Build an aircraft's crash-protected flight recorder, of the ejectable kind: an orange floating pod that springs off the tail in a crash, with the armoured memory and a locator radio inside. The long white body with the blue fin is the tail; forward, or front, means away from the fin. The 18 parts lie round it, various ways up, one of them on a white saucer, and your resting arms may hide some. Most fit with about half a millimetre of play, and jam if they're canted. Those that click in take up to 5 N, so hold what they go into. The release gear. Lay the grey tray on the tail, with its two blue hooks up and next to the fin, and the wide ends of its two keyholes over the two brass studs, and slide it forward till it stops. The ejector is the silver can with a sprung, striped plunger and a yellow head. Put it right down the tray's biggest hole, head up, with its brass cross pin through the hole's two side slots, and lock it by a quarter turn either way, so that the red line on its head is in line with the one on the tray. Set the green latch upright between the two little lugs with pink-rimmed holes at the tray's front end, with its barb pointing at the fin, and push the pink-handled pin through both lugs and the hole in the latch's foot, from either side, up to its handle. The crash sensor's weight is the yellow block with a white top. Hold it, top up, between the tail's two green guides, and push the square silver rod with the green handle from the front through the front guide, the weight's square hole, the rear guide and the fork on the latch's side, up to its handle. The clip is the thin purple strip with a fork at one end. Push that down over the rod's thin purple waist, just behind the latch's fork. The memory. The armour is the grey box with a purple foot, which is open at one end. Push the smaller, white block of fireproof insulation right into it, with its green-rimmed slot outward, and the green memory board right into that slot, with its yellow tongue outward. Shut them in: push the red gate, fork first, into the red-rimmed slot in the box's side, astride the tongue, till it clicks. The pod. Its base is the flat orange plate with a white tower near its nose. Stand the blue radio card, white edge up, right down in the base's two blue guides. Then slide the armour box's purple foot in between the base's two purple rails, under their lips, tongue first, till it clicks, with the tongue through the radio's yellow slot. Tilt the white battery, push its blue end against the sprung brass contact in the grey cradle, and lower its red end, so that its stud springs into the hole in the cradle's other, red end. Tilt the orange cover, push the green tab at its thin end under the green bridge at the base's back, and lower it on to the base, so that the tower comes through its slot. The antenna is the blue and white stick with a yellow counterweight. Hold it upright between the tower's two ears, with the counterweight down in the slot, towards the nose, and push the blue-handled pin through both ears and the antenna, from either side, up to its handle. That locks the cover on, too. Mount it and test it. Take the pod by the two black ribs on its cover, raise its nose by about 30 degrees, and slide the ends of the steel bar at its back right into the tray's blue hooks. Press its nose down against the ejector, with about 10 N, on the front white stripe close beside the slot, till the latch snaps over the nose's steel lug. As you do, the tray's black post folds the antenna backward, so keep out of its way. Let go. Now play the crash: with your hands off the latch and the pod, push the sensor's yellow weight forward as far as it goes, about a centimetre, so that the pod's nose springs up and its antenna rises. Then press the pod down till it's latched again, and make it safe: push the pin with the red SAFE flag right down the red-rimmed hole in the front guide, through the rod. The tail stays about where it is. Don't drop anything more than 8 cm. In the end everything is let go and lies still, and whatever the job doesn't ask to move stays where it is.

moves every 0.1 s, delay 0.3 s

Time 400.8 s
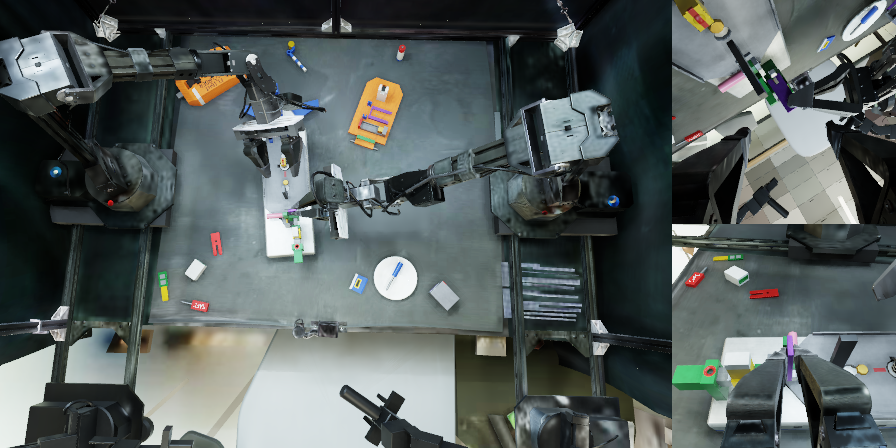C579 R475716295407536490489500599003 L471707311523562425587453488060

R499498500
R499498500
R499498500
R499498500
R499498500
R499498500
hold
R500498500500500499498
hold
R501500500501500498498
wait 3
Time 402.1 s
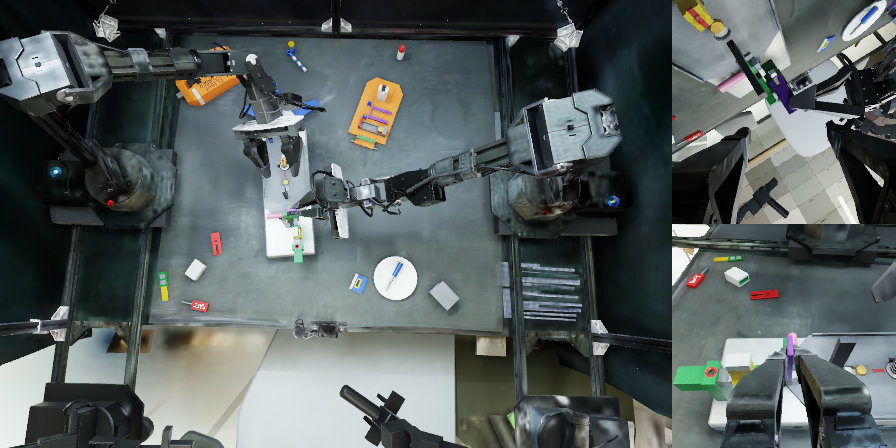C579 R475715295408537490489500599003 L471707311523562425587453488060

hold
hold
hold
hold
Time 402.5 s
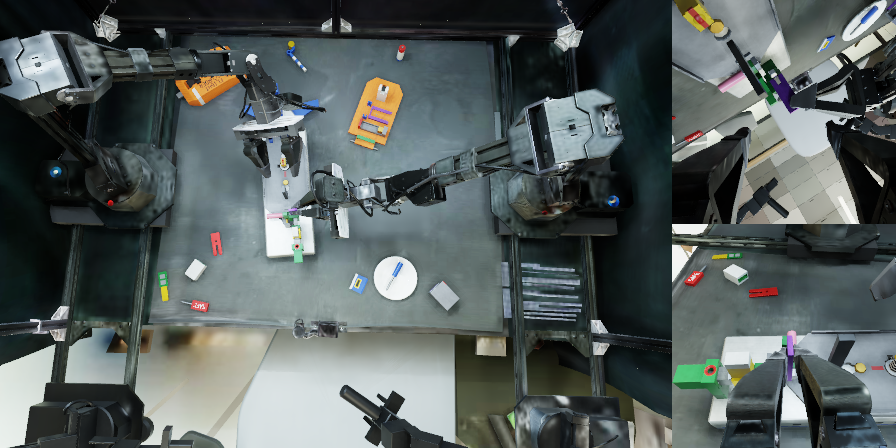C579 R475715296408538490490500599003 L471707311523562425587453488060

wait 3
R501502500
R500504501
R500506501
R500508501
R501512501
R502516499
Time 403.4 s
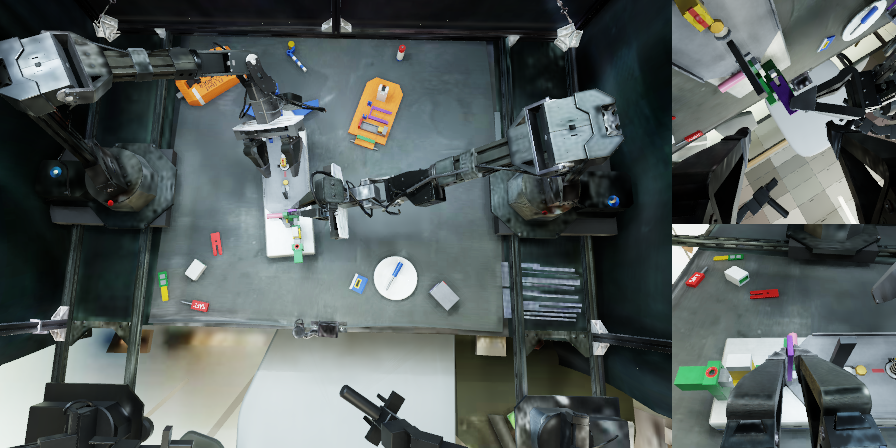C579 R475715295408537490489500599003 L471707311523562425587453488060

R502517500
R503517500500501497498
R504516500500501497498
R504517500500500496498
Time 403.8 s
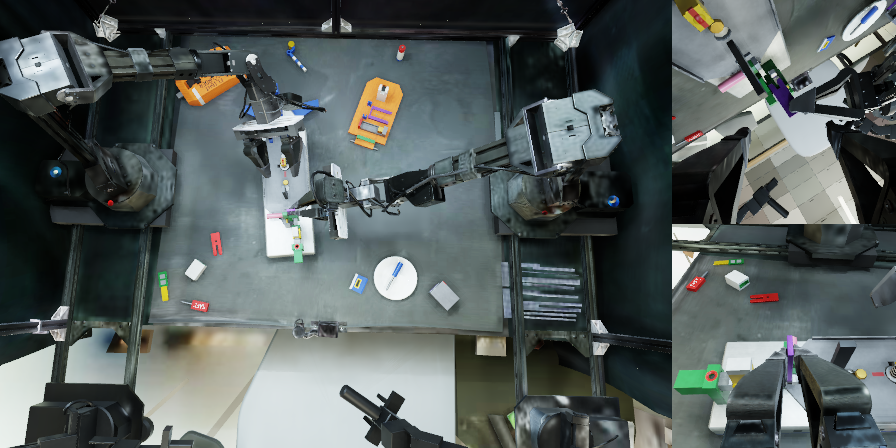C579 R474715295407535490489500599003 L471707311523562425587453488060

R504516500500500497498
R504516501500500497498
R503513500
R503511500
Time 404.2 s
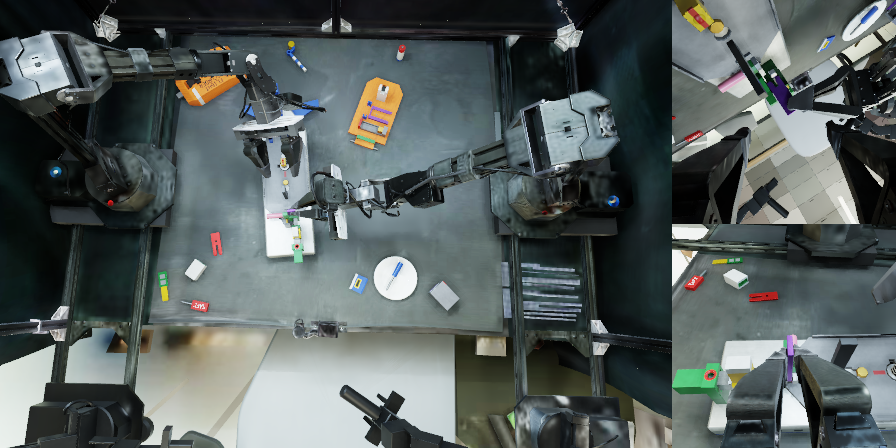C579 R474715295407536491490500600003 L471707311523562425587453488060

R502511500
R502510500
R502509500
R502509500
R502509500
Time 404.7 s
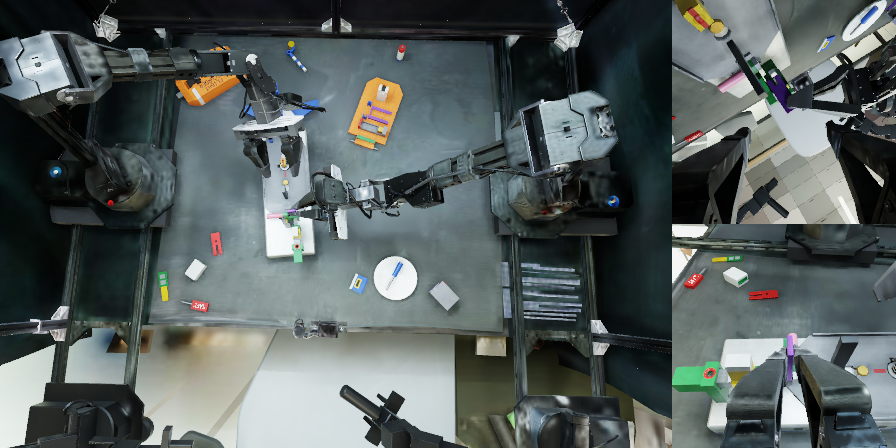C579 R474716295407536491490500600003 L471707311523562425587453488060

R502510500
R502510500
R502510500
R502510500
R502510500
R502510500
R502510500
R502510500
R502509500
R500500500500500500498
R500500500
hold
hold
R501502500
R502502500
R502502500
R502502500
R502502500
R502503500
R502505500
R502506500
R500500500
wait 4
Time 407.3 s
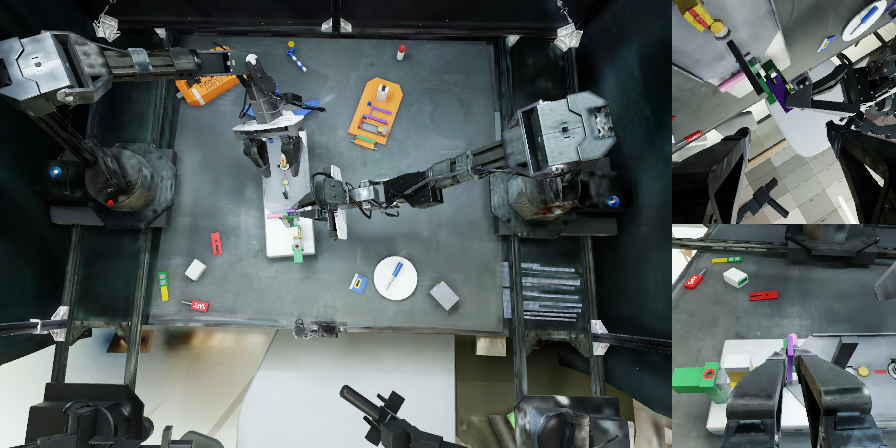C579 R474716295407536491490500600003 L471707311523562425587453488060

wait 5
R500500500
R499500500
hold
R499500500
R498500500
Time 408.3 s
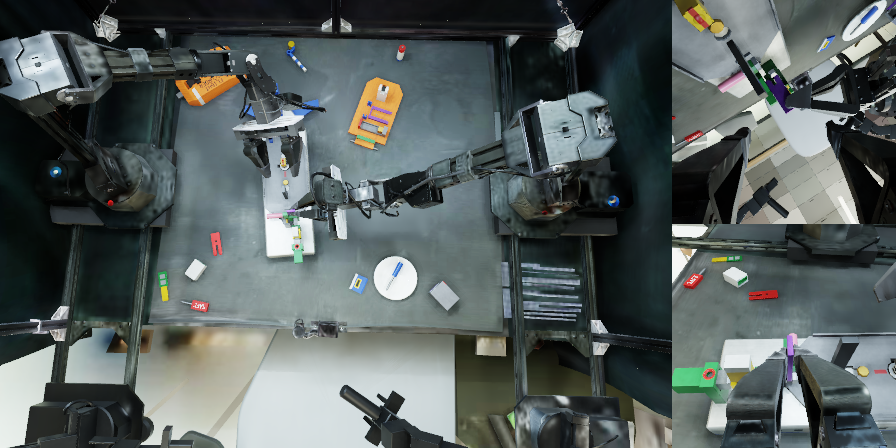C579 R474716295407536491490500600003 L471707311523562425587453488060

R497499500
R498498500
R498499500
R498499500
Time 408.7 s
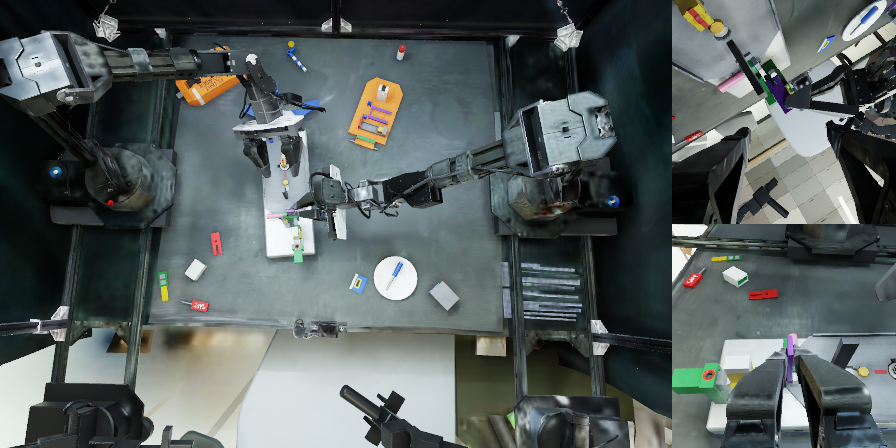C579 R474716295407537491490500600003 L471707311523562425587453488060

R498499500
R498499500
R498499500
R500500500
R500500500
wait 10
R500497500
R500495500
R500494500
R500495500
R500495500
R500495500
R500495500
R500495500
R500495500
R500495500
R500496500
R499496500
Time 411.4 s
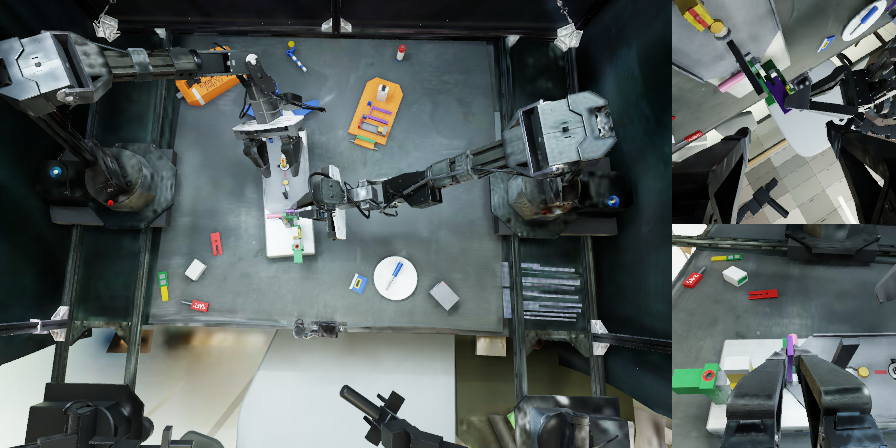C579 R474716295408537491490500600003 L471707311523562425587453488060

R499495500
R499496500
R499495500
R499495500
R499495500
R499496500
R499495500
R499496500
R499496500
R499496500
R499497499
R499497500
R499498500
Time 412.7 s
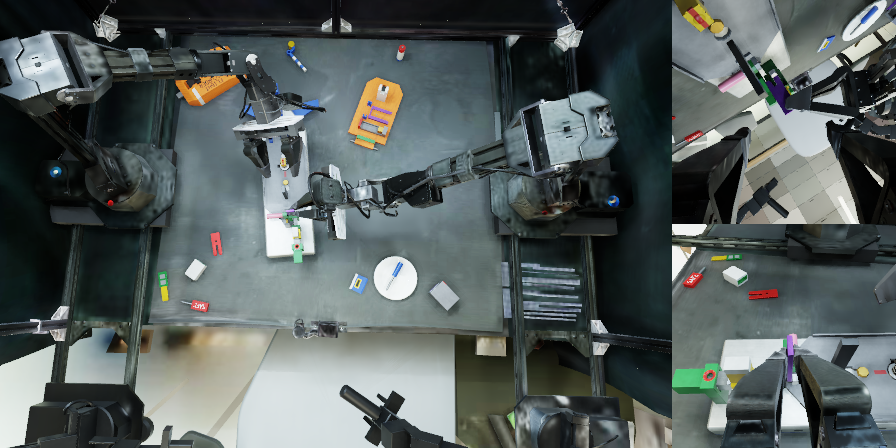C579 R474716295408537491490500600003 L471707311523562425587453488060

R499498500
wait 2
R500499500
R501499500
R503499500
R504499500
R505502500
R505502499
R505505499
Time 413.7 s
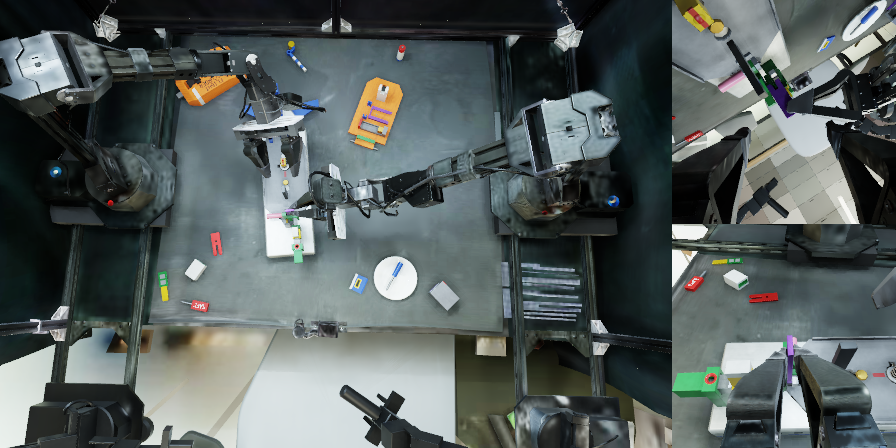C579 R474715295407536491490500600003 L471707311523562425587453488060

R505506499
R504507499
R504507499
R504507499
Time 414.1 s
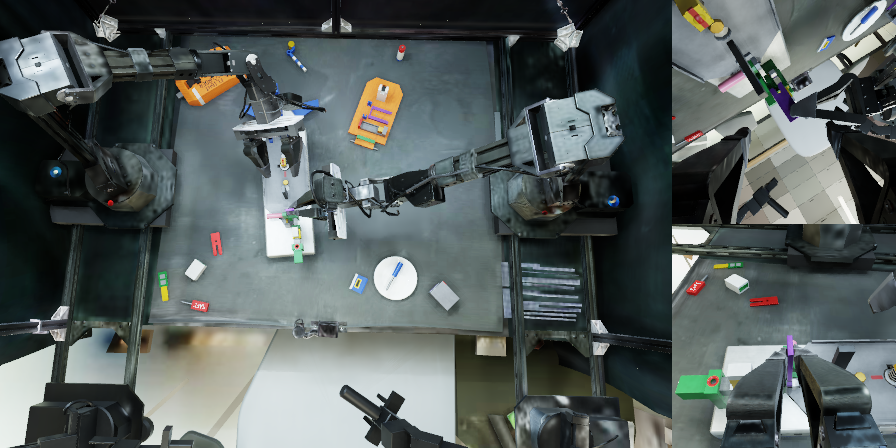C579 R474713295407535491490500600003 L471707311523562425587453488060

R504507499
R504507499
R504506499
R504507499
R504507499
R504506499
R504506499
R504506499
R504507499
R504506499
R503504500
R502505499
R502503499
R502503499
R502504499
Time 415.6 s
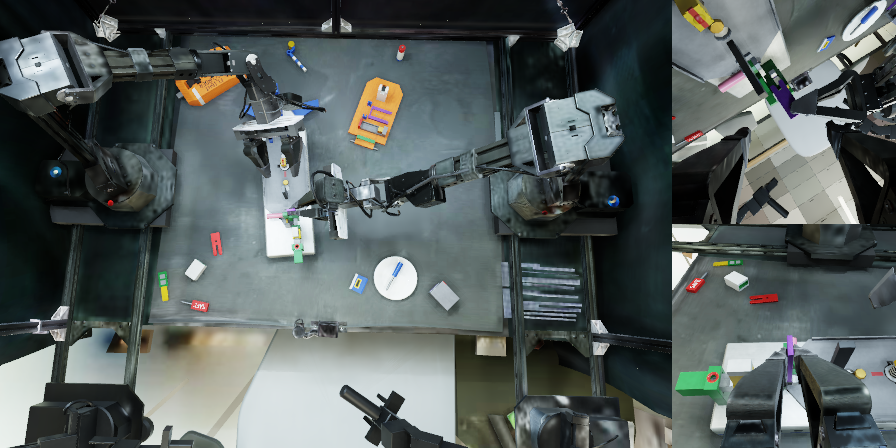C579 R475714295407536491490500600003 L471707311523562425587453488060

R502504499
R502504499
R501502499
R501502500
R501502500
R501501500500499499498
R501500500
R501503501
R500505502
R500506501
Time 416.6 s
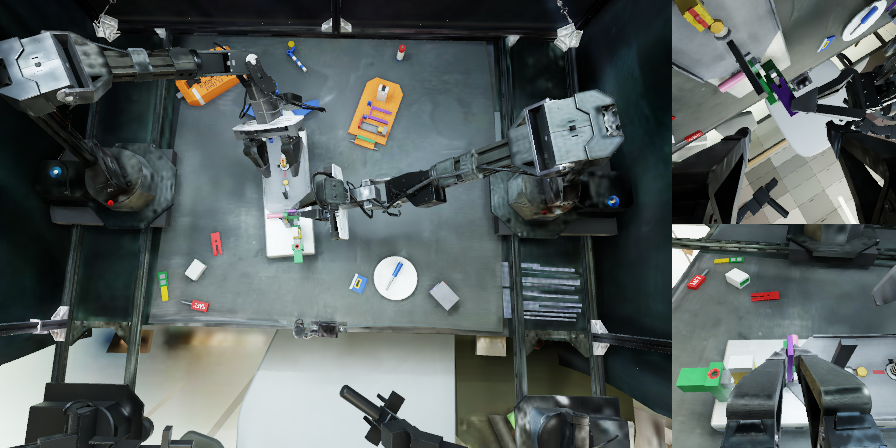C579 R475714295407537490489499599003 L471707311523562425587453488060

R500508502
R500511502
R500513502
R501516503
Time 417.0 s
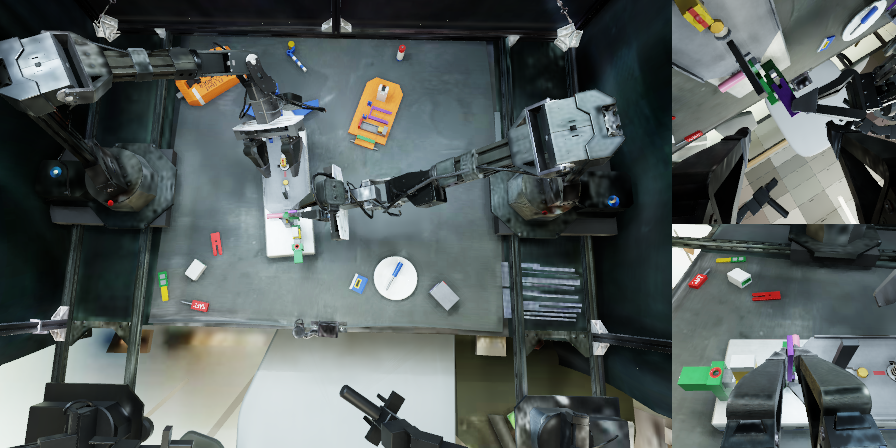C579 R475714294407536490489499599003 L471707311523562425587453488060

R501516503
R502516502499500497498
R502515502499501497498
R502516502500501496498
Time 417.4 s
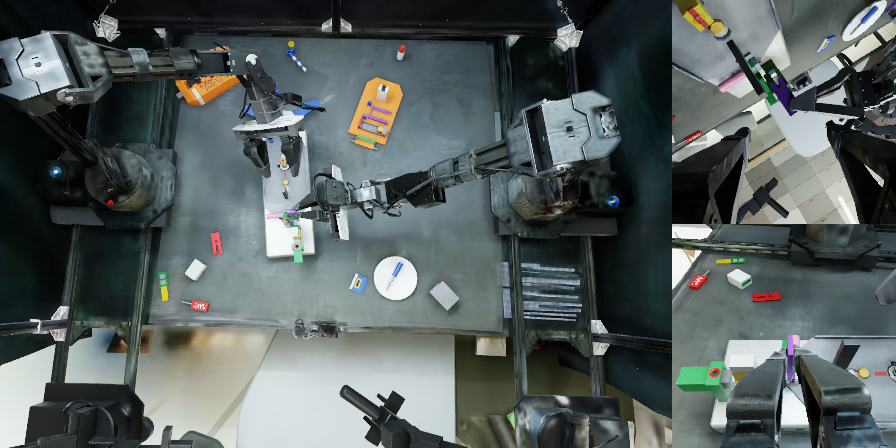C579 R475715294407535490489499599003 L471707311523562425587453488060

R502517502500501496498
R502517502500500496498
R502517502500500496498
R500500500500500500498
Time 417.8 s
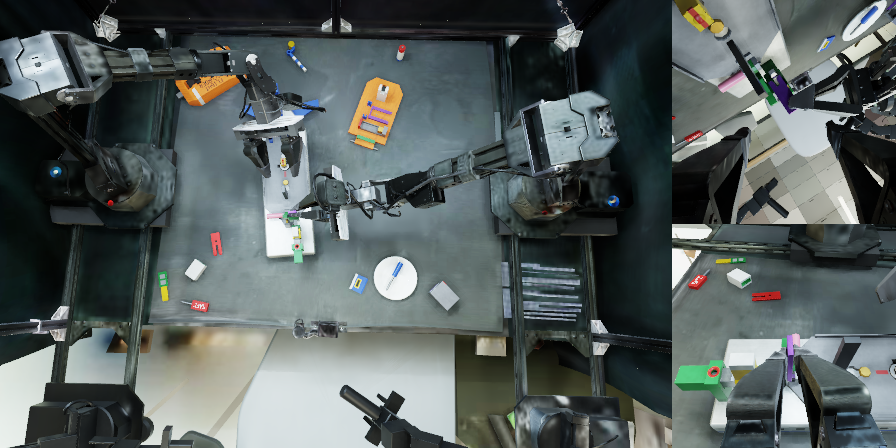C579 R475716294407535490489500599003 L471707311523562425587453488060

hold
hold
hold
R501501501
